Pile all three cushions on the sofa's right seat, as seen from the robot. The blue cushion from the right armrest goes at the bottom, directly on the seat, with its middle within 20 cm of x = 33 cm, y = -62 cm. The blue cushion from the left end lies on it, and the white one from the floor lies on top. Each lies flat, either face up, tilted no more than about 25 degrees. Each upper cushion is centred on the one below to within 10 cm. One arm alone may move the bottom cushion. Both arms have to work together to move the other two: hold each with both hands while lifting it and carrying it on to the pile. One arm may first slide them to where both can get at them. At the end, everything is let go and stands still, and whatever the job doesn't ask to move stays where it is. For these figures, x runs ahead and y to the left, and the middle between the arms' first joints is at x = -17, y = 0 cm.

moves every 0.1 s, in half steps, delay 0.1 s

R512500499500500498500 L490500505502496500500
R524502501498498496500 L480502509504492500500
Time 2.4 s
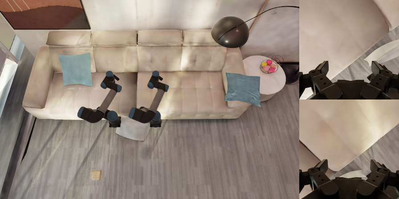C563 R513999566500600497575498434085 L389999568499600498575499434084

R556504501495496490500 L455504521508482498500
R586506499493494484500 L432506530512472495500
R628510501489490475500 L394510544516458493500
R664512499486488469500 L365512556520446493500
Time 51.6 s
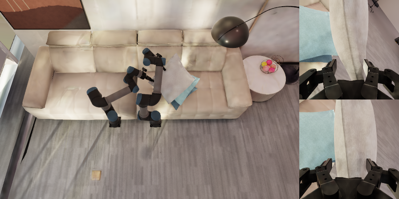C563 R537973585566570473533441427068 L510985557584552486530434431053

R574642646455490486490 L585604627455490482490
R572644644457488486490 L583606626457488484490
R570644640459488486490 L581608622459488486490
R566642635461486486490 L579606618461486486490
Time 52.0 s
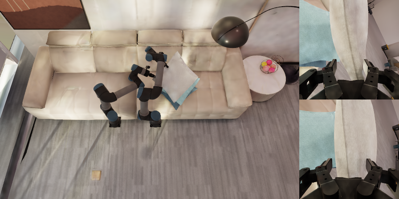C563 R547992605572558462531424442067 L521999574589542480526419448052

R559630621465488488490 L572598606465488488490
R554616607469488490490 L563588595469488488490
R545596586475490491490 L552574577475490489490
R538580570480492493490 L544560564481492491490
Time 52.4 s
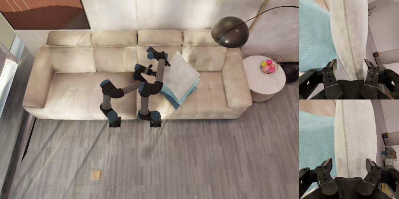C563 R553999618576550459530416454067 L529999585591535479525412460052

R529564556486494493490 L535550552486492493490
R525552549488494495490 L530542542488494495490
R518540537492496496490 L524530533492496496490
R514530529494496496490 L517522525494496496490
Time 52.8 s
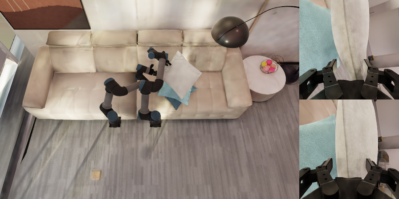C563 R557999625579544458529412462066 L534999592593531480523408467052

R509520520 L511514517
R507512512 L507508512
R504508508 L504504508
R502506504 L502500504
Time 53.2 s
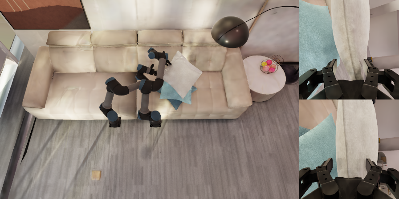C563 R558999628580542458528411464066 L535999594594529481522408469052

R502504502
hold
hold
hold
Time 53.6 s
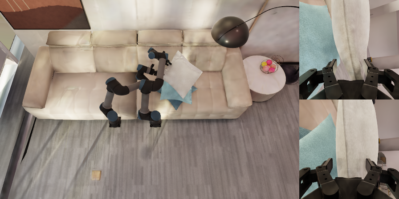C563 R558999628580542458528411464066 L536999594594529481522407469052

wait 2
R500506500 L500500500
R500508500 L500502500
R500516500 L500512500
R500526500 L498520500
R498540500500502502519 L498534500500500500533
R498552500500502502519 L496546500500500500533
